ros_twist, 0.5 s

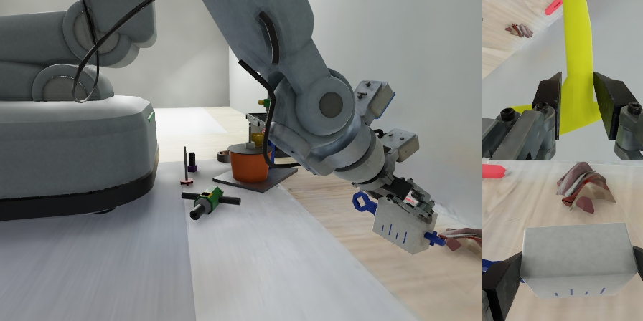R 483 -514 111, 74 21 -64, 24 -97 -4, 83. L 463 39 477, 49 -49 -72, 73 68 2, 25. Camera 107 -903 331, 21 94 -27, 98 -22 0

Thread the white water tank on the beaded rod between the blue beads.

right_twist: {linear: {x: -0.093, y: 0.222, z: 0.107}, angular: {x: 0.71, y: 0.40, z: 0.23}}
right_gripper: {position: 0.042}
left_twist: {linear: {x: -0.001, y: 0.000, z: 0.000}, angular: {x: 0.00, y: 0.00, z: 0.00}}
left_gripper: {position: 0.000}
